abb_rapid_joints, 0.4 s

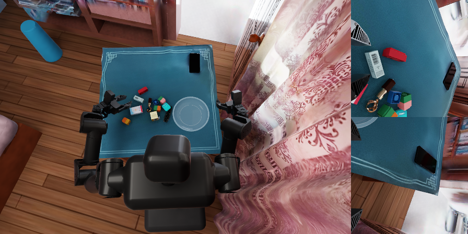R joints -1 -8 -16 -133 34 70 64, 472 -339 120, 77 21 -60, 26 -97 0, 94. L joints -2 37 5 -119 8 52 -52, 487 259 93, 55 -57 -61, -72 -70 0, 45. Camera -26 -27 1259, 32 -1 -95, -4 -100 -1
T_ROB_R: MoveAbsJ [-1.0,-7.7,-15.6,-132.8,34.3,70.4,63.7], vmax, fine, tool0;
T_ROB_R: g_MoveTo 94.4;
T_ROB_L: MoveAbsJ [-1.8,36.7,5.5,-118.6,7.8,51.7,-52.4], vmax, fine, tool0;
T_ROB_L: g_MoveTo 45.3;

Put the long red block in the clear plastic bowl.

T_ROB_L: MoveAbsJ [-15.6,38.7,-6.4,-102.8,6.4,41.9,-59.0], vmax, fine, tool0;
T_ROB_L: g_MoveTo 44.4;
